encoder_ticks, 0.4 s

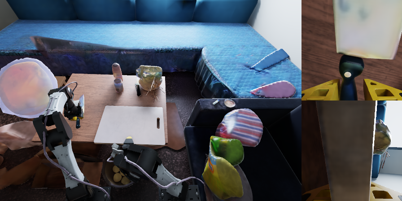R joints 66 129 35 74 64 -72, 288 43 25, 99 0 -15, 15 -1 99, 16. L joints 20 134 120 -77 0 5, 422 389 60, -2 -1 -100, 27 -96 0, 23. Camera -47 -65 830, 63 -3 -78, -2 -100 2
2796,3515,2451,2893,2781,1226,16,2279,3574,3408,1174,2052,2102,23

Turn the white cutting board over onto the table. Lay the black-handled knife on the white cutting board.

2793,3567,2432,2866,2795,1299,0,2279,3574,3408,1174,2052,2102,0
